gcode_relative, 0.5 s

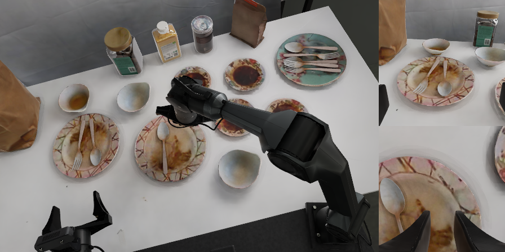R 355 -2 110, 19 5 -98, -37 -92 -12, 23. L 182 312 177, 98 7 -19, 8 -100 4, 100. Camera -19 -13 838, 44 1 -90, -23 -97 -12

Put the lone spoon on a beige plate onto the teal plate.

T1 G91 G1 X-19.9 Y69.6 Z-16.3 A1.0 B-1.0 C10.7 S22.6
